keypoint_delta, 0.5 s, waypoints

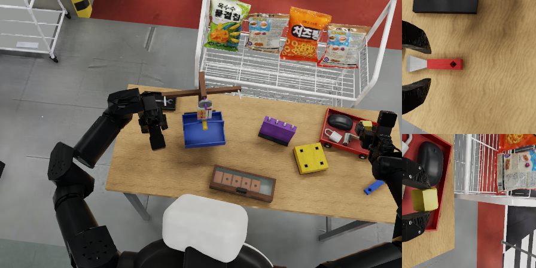R 653 1236 566, 22 67 71, 97 -11 -20, 36. L -156 1264 557, -3 99 13, -98 0 -22, 47. Camera 1328, 1 92 39, 100 -2 0

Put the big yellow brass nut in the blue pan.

R317432478501486505433497524 L500500500496500499504500501
